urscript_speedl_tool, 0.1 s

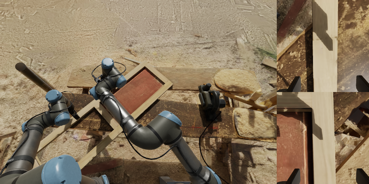R -241 996 507, -20 98 -5, -67 -10 74, 88. L -468 1007 297, -4 100 -3, -70 0 72, 87. Camera 1081, 0 90 43, 100 0 0

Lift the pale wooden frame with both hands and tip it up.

speedl(in_tool([0.002, -0.003, -0.004, 0.01, 0.00, 0.02]), a=5) # right
rq_move(0) # right
speedl(in_tool([0.000, 0.000, 0.000, 0.00, 0.00, 0.00]), a=5) # left
rq_move(1) # left
